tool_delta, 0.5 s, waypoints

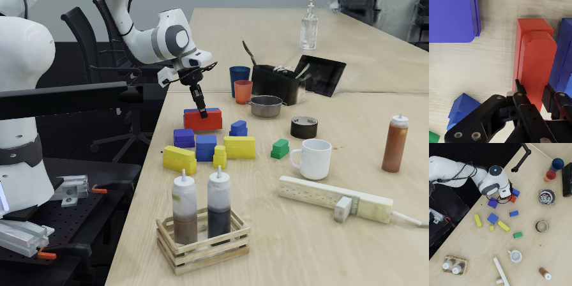R -36 486 1344, 29 96 1, -14 3 99, 24. Camera 554, 0 40 91, 100 0 0

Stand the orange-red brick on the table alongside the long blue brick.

R500505507496501500476
